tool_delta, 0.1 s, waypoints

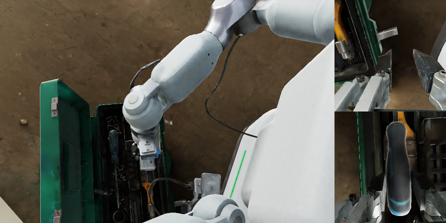R -61 917 108, -1 95 -32, -99 -6 -13, 31. L 75 868 -25, -8 100 6, 99 8 -8, 27. Camera 1100, 0 95 30, 100 0 0

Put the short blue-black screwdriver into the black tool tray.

R506501519500500501469 L500499500500499499501
